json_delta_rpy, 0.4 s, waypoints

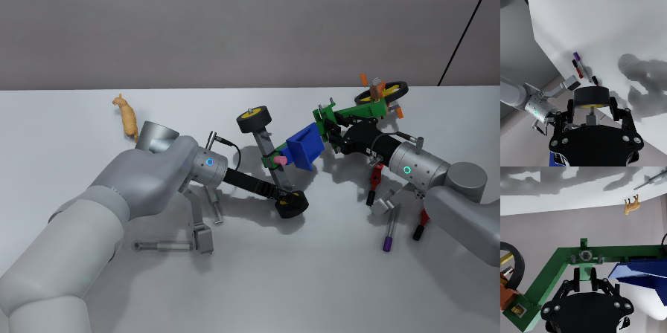R 644 -69 143, 65 71 -28, -67 71 22, 16. L 515 20 100, -11 -85 -52, 48 41 -77, 55. Camera 110 81 1052, 44 0 -90, 1 -100 0

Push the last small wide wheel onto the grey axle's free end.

{"right": {"position": {"x": -0.8, "y": 0.0, "z": -1.5}, "rotation": {"roll": -0.3, "pitch": 0.4, "yaw": 0.1}, "grip": 0.00}, "left": {"position": {"x": 3.5, "y": -0.6, "z": 2.8}, "rotation": {"roll": -0.3, "pitch": -0.7, "yaw": 0.4}, "grip": 0.62}}
